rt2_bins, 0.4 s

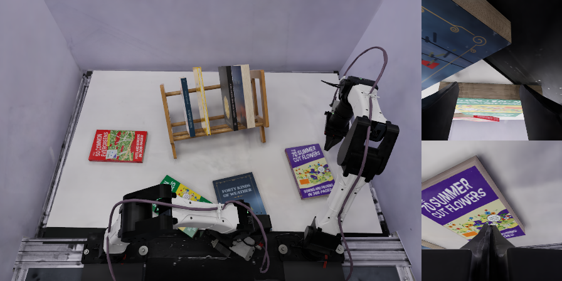R 335 -408 77, -10 3 -99, -32 -95 0, 0. L 77 7 19, 16 18 -97, -84 55 -3, 70. Camera -157 14 953, 51 -1 -86, -1 -100 0

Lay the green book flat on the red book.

0 128 128 128 128 128 128 255 128 128 129 128 129 128 59
